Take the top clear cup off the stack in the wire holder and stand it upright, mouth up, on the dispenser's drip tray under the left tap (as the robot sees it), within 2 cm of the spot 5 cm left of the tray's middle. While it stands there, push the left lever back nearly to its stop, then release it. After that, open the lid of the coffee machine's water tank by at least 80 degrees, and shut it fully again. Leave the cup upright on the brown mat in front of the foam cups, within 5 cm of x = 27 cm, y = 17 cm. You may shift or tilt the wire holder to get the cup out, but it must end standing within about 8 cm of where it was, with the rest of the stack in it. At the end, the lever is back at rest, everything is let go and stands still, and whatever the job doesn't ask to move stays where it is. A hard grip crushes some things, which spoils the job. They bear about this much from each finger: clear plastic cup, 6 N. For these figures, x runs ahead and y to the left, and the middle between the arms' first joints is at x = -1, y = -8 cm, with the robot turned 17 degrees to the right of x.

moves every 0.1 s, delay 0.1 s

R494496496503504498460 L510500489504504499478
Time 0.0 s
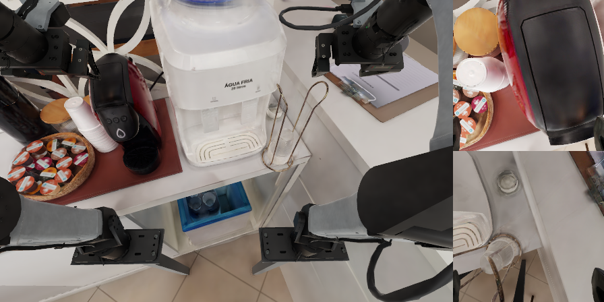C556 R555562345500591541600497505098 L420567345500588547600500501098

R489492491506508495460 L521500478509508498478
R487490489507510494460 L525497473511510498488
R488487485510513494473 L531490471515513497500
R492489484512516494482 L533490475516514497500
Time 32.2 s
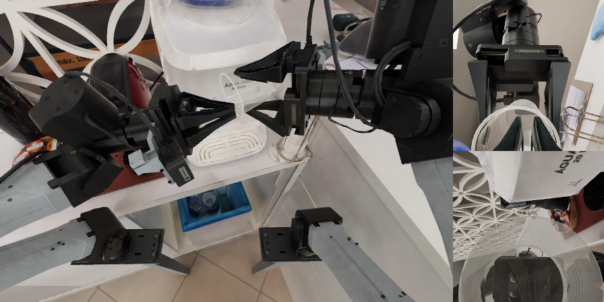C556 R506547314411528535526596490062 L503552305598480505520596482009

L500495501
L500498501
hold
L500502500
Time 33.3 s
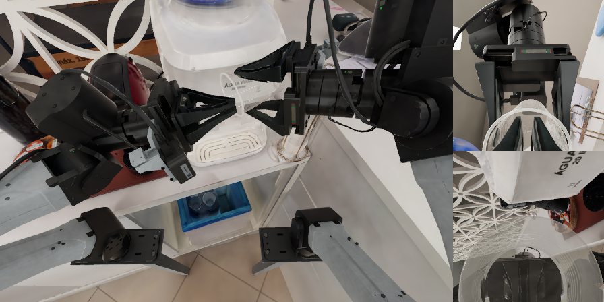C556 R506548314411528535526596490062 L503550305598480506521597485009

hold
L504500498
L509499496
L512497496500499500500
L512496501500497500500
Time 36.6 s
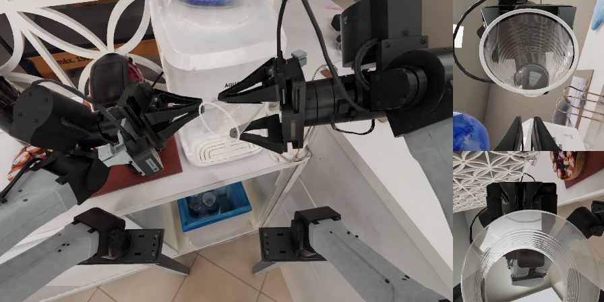C556 R500548302403524501524597490062 L490555310598480506521596484009

R499498499
R499498499
R500498500
hold
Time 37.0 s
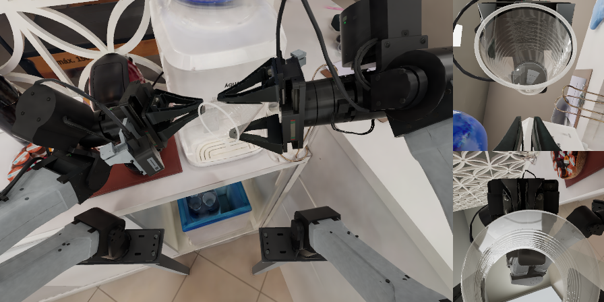C556 R500548302403524501524597491062 L491555310598480506521596484009

hold
hold
hold
hold
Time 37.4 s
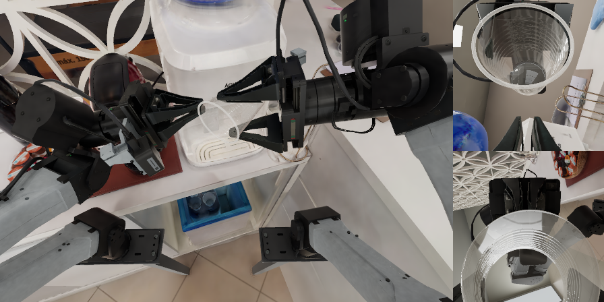C556 R500547302403524500524597491062 L491555310598480506521597484009

R499499500 L500499500500501499540
R498498500499499499500 L501497499500501499540
R495496500 L501495498500502499540
R493494500499498499500 L501493496500504498521
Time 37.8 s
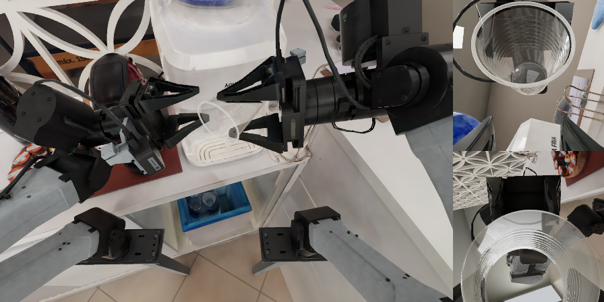C556 R499547301403524499524597491062 L491555310598479505521597485057

R491494500499497499500 L501489496500505498512
R490492502500498499500 L502487494500507498500
R487492502500498499500 L502484490502509498500
R485491501500498499500 L502484488502511498500
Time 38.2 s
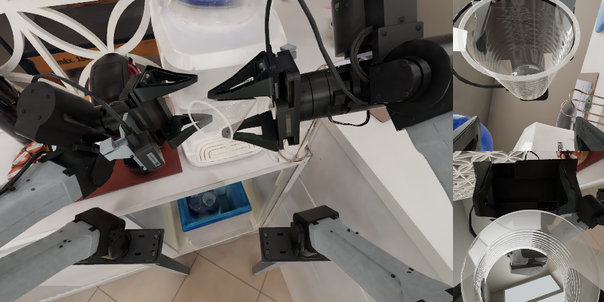C556 R496545299403524492524596490062 L492551310597477502523596486069

R484491500500498500500 L502485487502512499500
R484490501499499501500 L502487487502512499500
R485491501499499501500 L501488486503511500500
R487493501499500501500 L501490486503510500500
